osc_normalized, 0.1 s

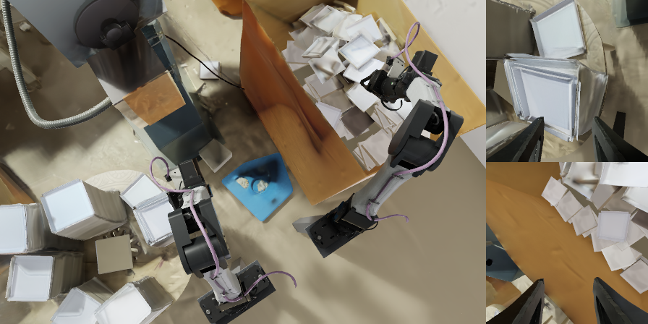R 307 -511 277, 54 8 -84, -67 -55 -49, 40. L 338 202 190, 27 45 -85, -1 -88 -47, 40. Camera 146 71 1319, 16 -10 -98, -54 -84 0

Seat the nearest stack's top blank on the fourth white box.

[0.000, 0.000, 0.000, 0.000, 0.000, 0.000, 0.10, -0.002, 0.005, -0.011, -0.005, 0.005, 0.002, 0.12]
